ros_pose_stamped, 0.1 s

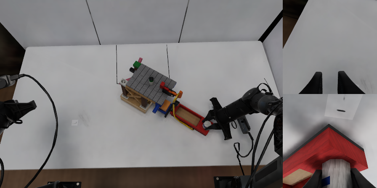R 240 -250 45, -8 48 -87, -99 -16 0, 27. L 238 378 314, 66 21 -72, 30 -95 0, 15. Camera 1 4 861, 43 1 -90, -3 -100 -2
right_pose: {position: {x: 0.2400, y: -0.2497, z: 0.0446}, orientation: {x: -0.738, y: 0.626, z: 0.195, w: 0.163}}
right_gripper: {position: 0.0270}
left_pose: {position: {x: 0.2378, y: 0.3781, z: 0.3135}, orientation: {x: -0.917, y: -0.141, z: -0.369, w: 0.056}}
left_gripper: {position: 0.0152}

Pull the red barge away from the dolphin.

right_pose: {position: {x: 0.2462, y: -0.2435, z: 0.0466}, orientation: {x: -0.739, y: 0.623, z: 0.197, w: 0.162}}
right_gripper: {position: 0.0000}
left_pose: {position: {x: 0.2378, y: 0.3779, z: 0.3133}, orientation: {x: -0.917, y: -0.141, z: -0.368, w: 0.055}}
